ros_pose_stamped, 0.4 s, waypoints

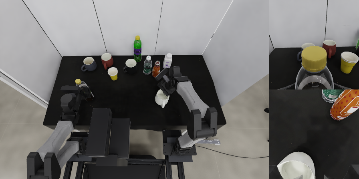R 352 -247 79, 39 26 -88, 69 -71 10, 43. L 345 300 148, 99 -2 -14, -1 -100 0, 74. Camera -95 -45 934, 48 2 -88, 1 -100 -2
right_pose: {position: {x: 0.3525, y: -0.2473, z: 0.0789}, orientation: {x: -0.895, y: -0.376, z: -0.236, w: 0.045}}
right_gripper: {position: 0.0426}
left_pose: {position: {x: 0.3455, y: 0.2998, z: 0.1478}, orientation: {x: 0.756, y: -0.005, z: 0.654, w: 0.005}}
left_gripper: {position: 0.0740}

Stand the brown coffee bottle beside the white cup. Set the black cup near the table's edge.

right_pose: {position: {x: 0.3513, y: -0.2473, z: 0.1040}, orientation: {x: -0.897, y: -0.377, z: -0.227, w: 0.049}}
right_gripper: {position: 0.0402}
left_pose: {position: {x: 0.2860, y: 0.2990, z: 0.1381}, orientation: {x: 0.776, y: -0.006, z: 0.631, w: 0.006}}
